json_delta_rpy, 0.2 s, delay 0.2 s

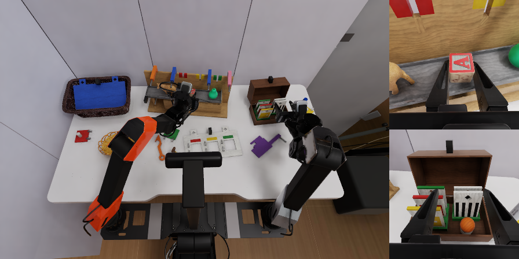R 435 -397 123, 98 12 -14, 12 -99 -2, 63. L 509 7 112, 91 -28 -31, -30 -96 0, 30. Camera -113 -1 855, 50 -1 -87, -1 -100 0

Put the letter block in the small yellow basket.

{"right": {"grip": 0.66}, "left": {"position": {"x": -27.7, "y": 3.1, "z": 1.9}, "rotation": {"roll": 0.2, "pitch": 0.1, "yaw": 0.1}, "grip": 0.22}}
